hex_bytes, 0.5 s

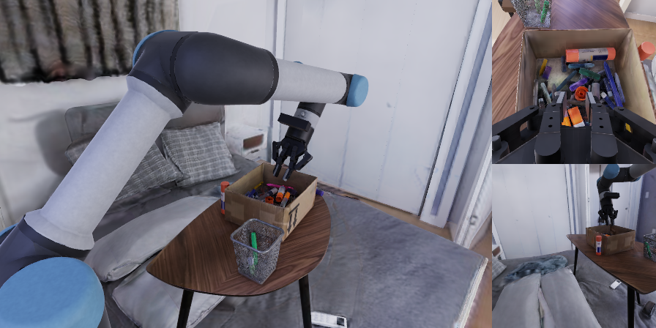R 113 404 822, -40 84 -38, -79 -10 61, 25. Camera 544, 0 42 91, 100 -1 0

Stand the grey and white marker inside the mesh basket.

76890A8618AF89A8EFB46
